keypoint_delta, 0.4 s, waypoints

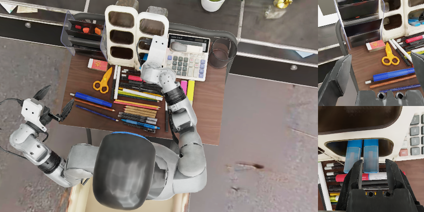R -11 941 303, 3 91 42, 96 9 -26, 33. L -300 844 179, 48 28 84, 87 -3 -49, 84. Camera 1014, 1 99 17, 100 -1 0

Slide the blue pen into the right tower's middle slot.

R509485471456474515448486541 L500500500
